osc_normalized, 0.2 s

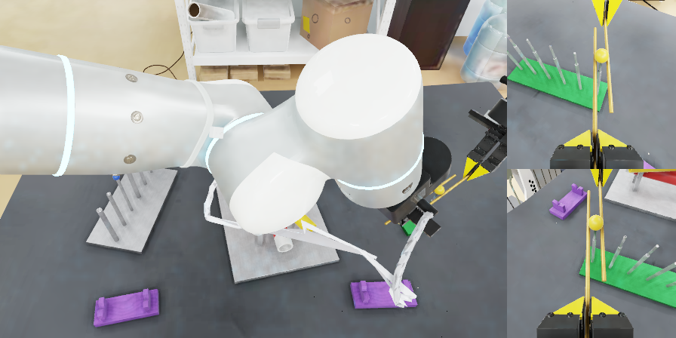R 586 -371 106, -25 40 -88, 83 55 2, 3. L 500 -212 108, 26 -39 -88, -84 -55 0, 4. Camera 183 23 592, 66 -1 -75, -2 -100 -1

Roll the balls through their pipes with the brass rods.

[-0.017, -0.012, -0.011, 0.000, 0.000, 0.000, 1.00, 0.019, 0.012, -0.009, 0.000, 0.000, 0.000, 1.00]
